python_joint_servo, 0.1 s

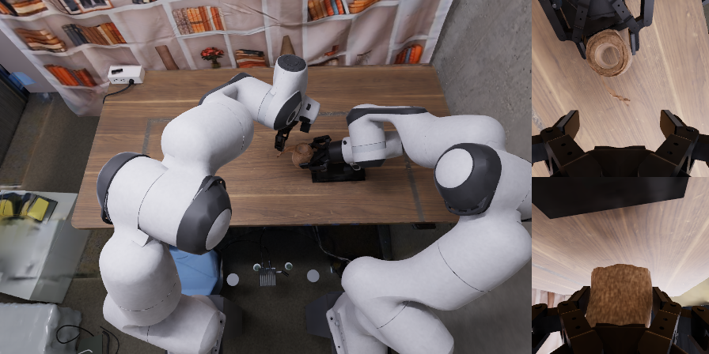R joints -50 34 48 -132 64 142 -8, 521 -121 99, 18 83 -53, -98 22 0, 64. L joints -21 17 -10 -111 4 127 35, 535 -48 206, -1 1 -100, -93 37 1, 85. Camera -24 15 1090, 43 0 -90, -2 -100 -2
right.servo_j([-0.880, 0.590, 0.830, -2.312, 1.115, 2.481, -0.142])
right.gripper.move(0.064)
left.servo_j([-0.360, 0.300, -0.166, -1.932, 0.068, 2.219, 0.609])
left.gripper.move(0.085)

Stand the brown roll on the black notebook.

right.servo_j([-0.936, 0.587, 0.732, -2.267, 0.985, 2.360, -0.120])
right.gripper.move(0.024)
left.servo_j([-0.307, 0.193, -0.157, -2.010, 0.033, 2.195, 0.681])
